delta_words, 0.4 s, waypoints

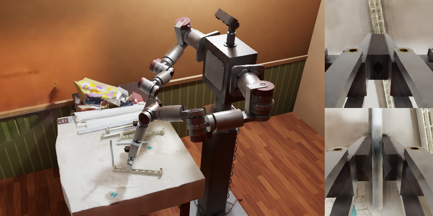R -158 1302 1562, -35 94 -7, -5 5 100, 11. L -172 1283 1327, -26 96 7, 28 1 96, 0. Camera 1321, 0 56 83, 100 0 0

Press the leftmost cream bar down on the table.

R right 47 away 11 tipaway 1 tipright 12 close 3 L right 0
